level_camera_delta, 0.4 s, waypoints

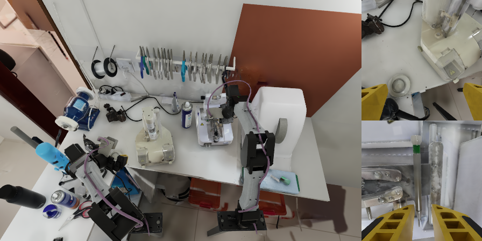R 217 876 579, -19 94 28, -7 -30 95, 20. L -291 830 358, 34 67 66, 90 -4 -43, 94. Camera 1000, 0 84 54, 100 0 0

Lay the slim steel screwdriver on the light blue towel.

R498513499499500500499 L500500500500500500501
